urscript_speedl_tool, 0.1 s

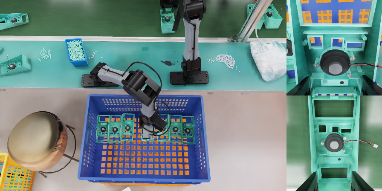R 119 967 937, 0 100 6, 100 0 3, 39. L 4 1278 373, 0 100 6, -100 0 1, 58. Camera 1057, -2 92 40, 100 2 0

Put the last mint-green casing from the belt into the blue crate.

speedl(in_tool([0.000, 0.000, 0.000, 0.00, 0.00, 0.00]), a=5) # right
rq_move(155) # right
speedl(in_tool([-0.001, 0.014, 0.003, 0.02, 0.02, 0.00]), a=5) # left
rq_move(74) # left
